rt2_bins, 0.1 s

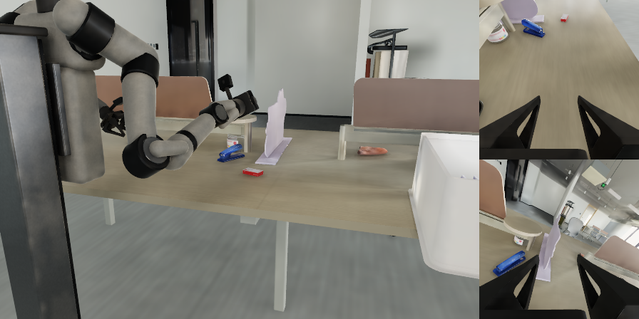R 475 -302 243, 100 5 0, 5 -89 46, 65. L 437 195 113, 9 -79 -61, -99 -10 -1, 65. Camera -676 -784 389, 88 39 -26, 40 -92 0

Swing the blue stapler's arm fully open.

0 134 131 119 139 134 122 68 131 128 127 123 127 128 69
